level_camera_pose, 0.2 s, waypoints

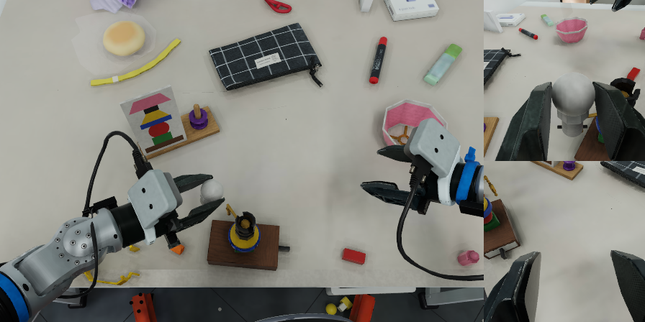R 193 499 229, -71 57 42, 51 0 86, 59. L -42 482 190, 84 26 48, 46 13 -88, 31. Camera 671, 0 90 44, 100 0 0
R548625307429557542551500586059 L489620297584526548546513412031

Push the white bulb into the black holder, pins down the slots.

L496615292587509549549506413000
